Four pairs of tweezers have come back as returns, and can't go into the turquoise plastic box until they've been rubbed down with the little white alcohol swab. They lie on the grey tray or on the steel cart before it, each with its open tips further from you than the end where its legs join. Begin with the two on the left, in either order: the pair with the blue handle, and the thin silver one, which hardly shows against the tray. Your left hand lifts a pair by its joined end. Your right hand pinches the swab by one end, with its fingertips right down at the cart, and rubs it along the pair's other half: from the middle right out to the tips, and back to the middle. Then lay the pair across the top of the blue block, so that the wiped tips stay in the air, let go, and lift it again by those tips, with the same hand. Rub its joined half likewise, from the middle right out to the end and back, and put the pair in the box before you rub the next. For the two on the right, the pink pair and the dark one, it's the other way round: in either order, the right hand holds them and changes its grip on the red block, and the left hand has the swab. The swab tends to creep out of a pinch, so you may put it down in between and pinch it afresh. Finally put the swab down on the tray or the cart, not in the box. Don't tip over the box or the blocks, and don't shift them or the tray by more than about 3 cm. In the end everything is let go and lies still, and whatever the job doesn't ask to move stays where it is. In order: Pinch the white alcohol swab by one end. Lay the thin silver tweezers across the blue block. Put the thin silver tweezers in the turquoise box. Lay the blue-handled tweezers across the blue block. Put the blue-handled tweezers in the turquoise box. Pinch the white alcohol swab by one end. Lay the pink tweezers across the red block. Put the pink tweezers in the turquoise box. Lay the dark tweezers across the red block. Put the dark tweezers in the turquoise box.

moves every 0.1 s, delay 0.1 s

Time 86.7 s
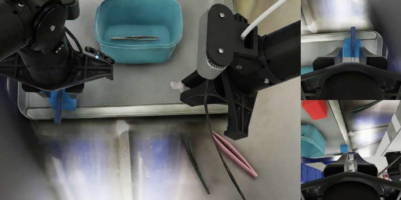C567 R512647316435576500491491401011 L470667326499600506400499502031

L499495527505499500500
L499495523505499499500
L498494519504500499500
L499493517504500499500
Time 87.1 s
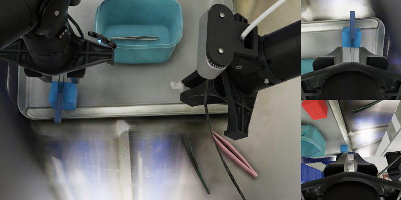C567 R512647316435576500491491401011 L470668333498600508400498501031

L500493517504500499500
L500493516504499499500
L500493516504499499500
L500492516505500499500
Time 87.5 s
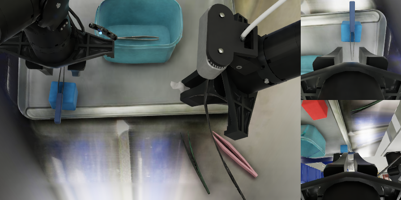C567 R512647316435576500491491401011 L470668336498600509400498501031

L500491514504500499500
L499491511504500499500
L499491509504499499500
L499491507503499499500
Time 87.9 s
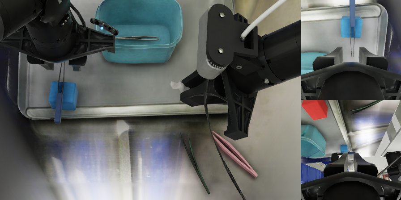C567 R512647316435576500491491401011 L470668338498599510400497502031

L500491507503499498500
L500491507503499498500
L500493506503500499500
L500494504
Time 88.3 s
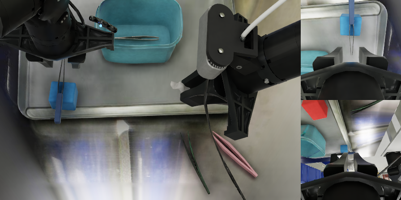C567 R512647316435576500491491401011 L470668339498599511400498501031

L501495503
L501496502
L500496501
L500498501
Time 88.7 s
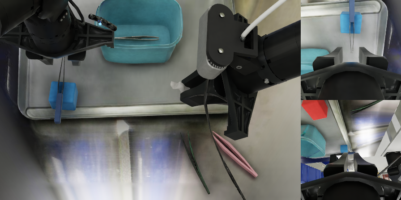C567 R512647316435576500491491401011 L470667340498599513400498501031

hold
hold
hold
L500504499
L500509499
